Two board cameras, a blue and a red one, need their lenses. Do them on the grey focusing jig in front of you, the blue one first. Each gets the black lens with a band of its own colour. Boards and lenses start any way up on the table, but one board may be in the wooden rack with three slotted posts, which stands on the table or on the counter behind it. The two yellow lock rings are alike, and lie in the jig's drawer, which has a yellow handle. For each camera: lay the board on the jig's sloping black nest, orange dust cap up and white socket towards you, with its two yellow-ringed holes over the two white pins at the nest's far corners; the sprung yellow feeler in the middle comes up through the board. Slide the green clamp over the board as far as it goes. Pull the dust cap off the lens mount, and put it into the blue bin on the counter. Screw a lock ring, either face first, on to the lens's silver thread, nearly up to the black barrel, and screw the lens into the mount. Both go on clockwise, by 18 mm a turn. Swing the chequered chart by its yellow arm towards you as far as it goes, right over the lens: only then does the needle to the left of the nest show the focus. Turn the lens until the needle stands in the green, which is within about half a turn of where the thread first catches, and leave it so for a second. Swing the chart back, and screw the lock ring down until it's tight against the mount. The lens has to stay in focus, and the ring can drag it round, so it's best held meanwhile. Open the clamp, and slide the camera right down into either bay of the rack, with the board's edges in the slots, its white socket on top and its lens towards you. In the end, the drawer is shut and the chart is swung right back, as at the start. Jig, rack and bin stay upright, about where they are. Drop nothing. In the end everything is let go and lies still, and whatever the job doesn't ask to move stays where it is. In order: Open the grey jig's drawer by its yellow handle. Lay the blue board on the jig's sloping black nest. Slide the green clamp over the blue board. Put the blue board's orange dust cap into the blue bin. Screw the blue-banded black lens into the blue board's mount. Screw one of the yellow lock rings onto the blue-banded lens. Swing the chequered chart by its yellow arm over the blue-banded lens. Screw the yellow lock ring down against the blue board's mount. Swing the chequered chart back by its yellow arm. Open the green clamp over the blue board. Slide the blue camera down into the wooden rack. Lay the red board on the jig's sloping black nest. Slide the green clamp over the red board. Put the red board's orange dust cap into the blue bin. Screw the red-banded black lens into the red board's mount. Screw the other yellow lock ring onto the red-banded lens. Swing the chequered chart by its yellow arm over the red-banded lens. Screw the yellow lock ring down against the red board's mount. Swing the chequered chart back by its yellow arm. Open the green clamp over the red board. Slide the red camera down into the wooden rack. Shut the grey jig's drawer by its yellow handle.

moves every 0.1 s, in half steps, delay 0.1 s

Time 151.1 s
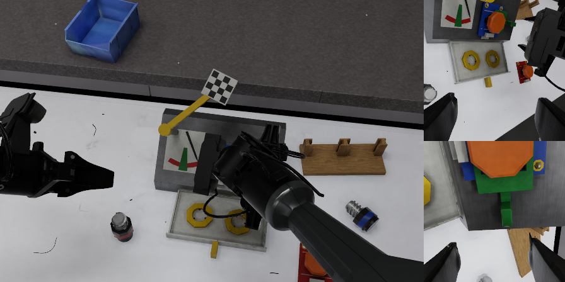C555 R525663345524588542525453585056 L459633329572563527569436465064

R555502457482514514500 L472516440508510521500
R558514465481516518500 L477528453507514527500
R565526469478520524500 L478540461509516535500
R572538474475524531500 L480550471512520541500
R576544484476526535500 L483554485512520542500
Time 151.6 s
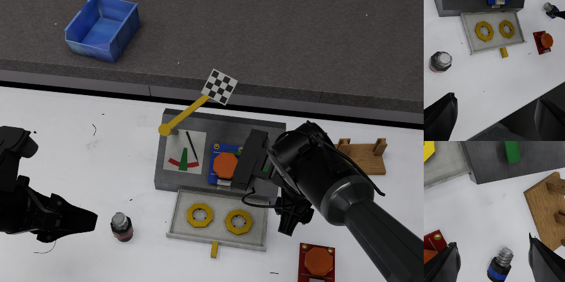C555 R538662338517594529541467585056 L454636316563574524574451454064

R569546489479526539500 L486552503516520544500
R564546492483526540500 L491548516518520543500
R560546493485528541500 L495546525520522541500
R558546495488530543500 L498544533522524541500
R558544497492530542500 L503536540525524538500
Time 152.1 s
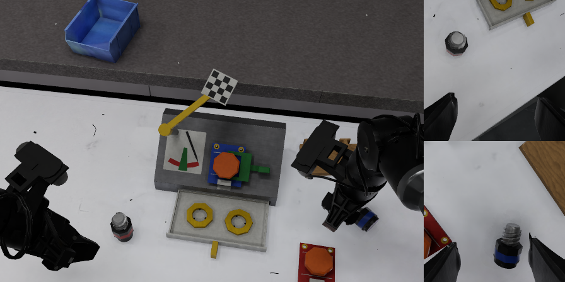C555 R554666337499598518563486577056 L454645314546586520574475438064

R558540497495528540500 L506530544529526537500
R548536497496522531500 L513524546533526534500
R540534495496516523500 L517518548535528532500
R515528495495510517500 L524512550538530529500
R497524494496506513500 L528508552540532529500
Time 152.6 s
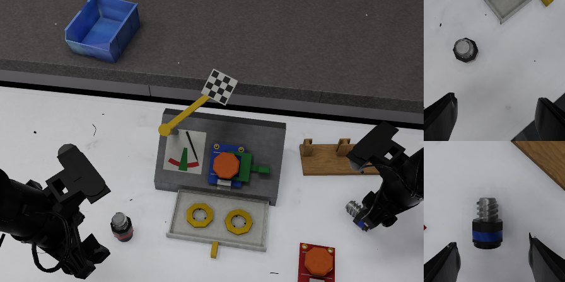C555 R568670337487597518575498566056 L457651317531592523563499422064

R485522497496504513500 L536504550541534525500
R483522497496504513500 L542498551543536522500
R483520497496504513500 L552492549544538520500
R483520495496504511500 L558488548546540518500
R485516497496504509500 L568482548547542513500
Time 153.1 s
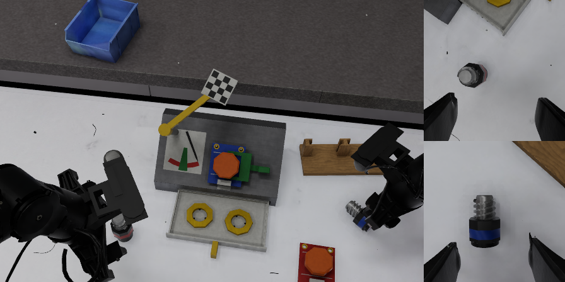C555 R568671337484597518576500566056 L464653320523592533542521412064

R491510498497502507500 L574476549547542510500
R494504499 L587470553546542508500
L594466556546542506500
L572468549537532503500
L570466558533528500500
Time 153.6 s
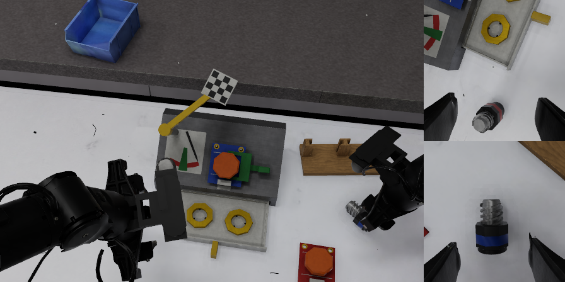C555 R566673336481597517576503565056 L477653325525587543518539410064

L572464570533526500500
L568464569533526500500
L569468575533526500500
L572472580533526500500
L575472586535526502500
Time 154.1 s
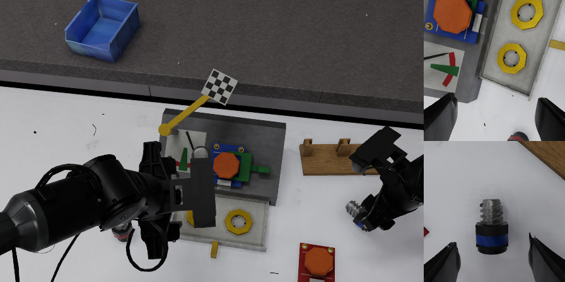C555 R566673336481597517576503565056 L486653333526585545509545411064

L558468568533520500500
L551470564530518498500
L550470558528518499500
L552470557528520497500
L547468554528520497500
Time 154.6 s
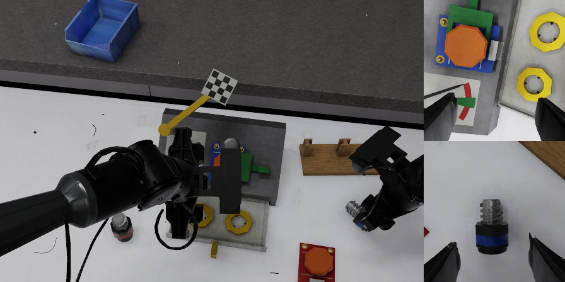C555 R566673336481597517576503565056 L495658342526584548500549413064

L539462548528518497500
L534462542526514495500
L532460539525514493500
L529460535526514495500
L529460535526514495500
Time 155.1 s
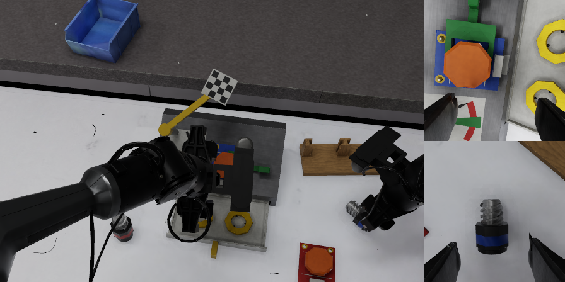C555 R566673336481597517576503565056 L499661346526584547495550414064

L529458537523512494500
L529458537523512494500
L527454534523512494500
L524450528523512494500
L521448527523512492500
